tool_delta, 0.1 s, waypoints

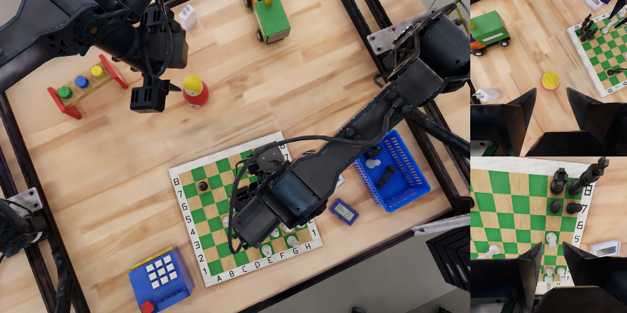R 84 647 2, 0 100 0, 92 0 38, 31. L -117 571 226, 42 91 -3, -7 0 -100, 50. Camera 704, 0 99 11, 100 0 0

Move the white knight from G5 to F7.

R500500507500500501499 L499500499500499501499
